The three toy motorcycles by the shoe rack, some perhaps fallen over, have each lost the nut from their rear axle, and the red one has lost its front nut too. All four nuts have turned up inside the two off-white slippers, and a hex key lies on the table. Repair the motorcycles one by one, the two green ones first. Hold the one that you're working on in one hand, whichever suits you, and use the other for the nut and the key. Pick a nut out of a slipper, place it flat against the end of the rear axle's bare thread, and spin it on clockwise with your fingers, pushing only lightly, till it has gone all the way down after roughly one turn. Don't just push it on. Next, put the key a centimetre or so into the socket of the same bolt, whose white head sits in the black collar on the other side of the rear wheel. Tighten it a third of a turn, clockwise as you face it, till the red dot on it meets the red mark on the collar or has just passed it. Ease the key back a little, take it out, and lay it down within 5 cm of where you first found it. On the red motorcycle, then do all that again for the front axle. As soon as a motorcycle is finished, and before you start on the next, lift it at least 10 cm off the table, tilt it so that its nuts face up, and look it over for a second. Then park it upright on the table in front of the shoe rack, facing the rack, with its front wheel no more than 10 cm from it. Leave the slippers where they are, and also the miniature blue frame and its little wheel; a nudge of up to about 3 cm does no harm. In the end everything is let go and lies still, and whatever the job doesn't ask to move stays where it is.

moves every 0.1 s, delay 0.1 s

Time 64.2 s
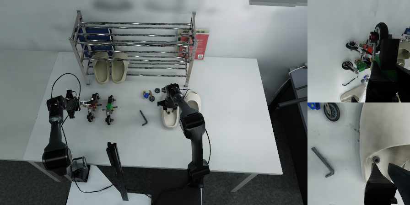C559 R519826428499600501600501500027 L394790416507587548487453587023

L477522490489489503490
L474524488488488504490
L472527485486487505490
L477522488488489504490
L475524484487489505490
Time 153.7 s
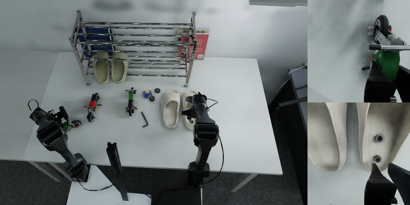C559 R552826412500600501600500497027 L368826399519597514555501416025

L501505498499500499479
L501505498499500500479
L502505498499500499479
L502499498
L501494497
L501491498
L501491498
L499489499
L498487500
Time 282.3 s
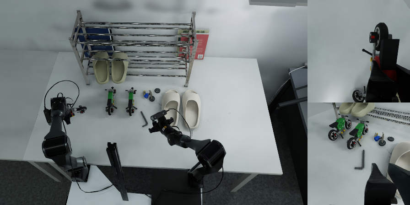C559 R499810407460555573587500549027 L376809410482596523459472587023

L482519471482491500490
L482520468481490500490
L482519467481490500490
L484518469482490500490
L489519472484492500490
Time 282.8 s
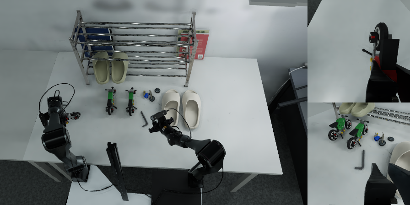C559 R499810407460555573587500549027 L366816402479598502448487584023

L494519476487494499490
L497517479489496499490
L500517482491497499490
L503516484493498499490
L504516486494499499490
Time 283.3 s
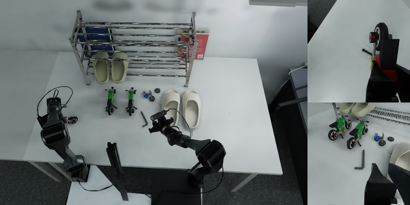C559 R499810407460555573587500549027 L363821398479597492443494582023

L504515487494499498490
L504513487494500498490
L504512487494500498490
L504513486494499499490
L504512485494499499490
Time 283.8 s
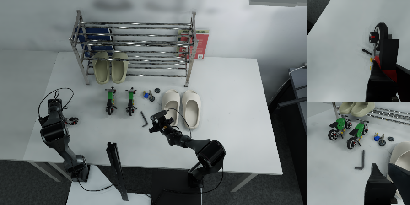C559 R499810407460555573587500549027 L363825399479597493443494582023

L504509485494499499490
L504507486494500498490
L505506486494500498490
L505506486494500498490
L505506486493499498490
L505505486494499498490
L504505487494500498490
L504505488494500498490
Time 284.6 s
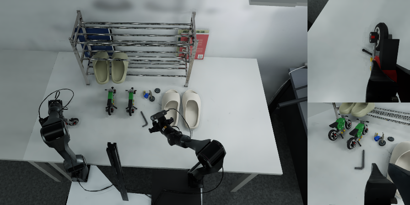C559 R499810407460555573587500549027 L363826398478597492443494582023

L504504489495499499490
L503504491496499499490
L503504492497499499490
L503504493497499499490
L503504493497499499490
L503503493497499499539
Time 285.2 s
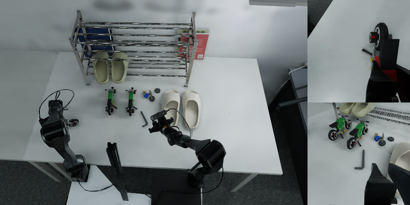C559 R499810407460555573587500549027 L363826397478597490443495582023

L503504493497499499539
L502503495498499499530
L499498503501500500510
L499497506
L499497506
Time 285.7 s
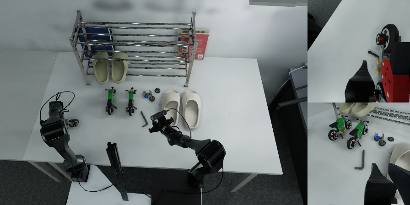C559 R499810407460555573587500549027 L364828394480597485442501582060

L499497506
L499488504507500498500
L500480502511500496500
L501473501515501494500
L502471500516501494500
L503471499515502493500
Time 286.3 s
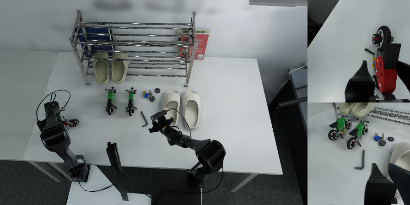C559 R499810407460555573587500549027 L364822395484599496441493581060

L505472498515502493500
L504481498507525497500
L503489500501547502500
L502495501497562507500
L501496501496567508500
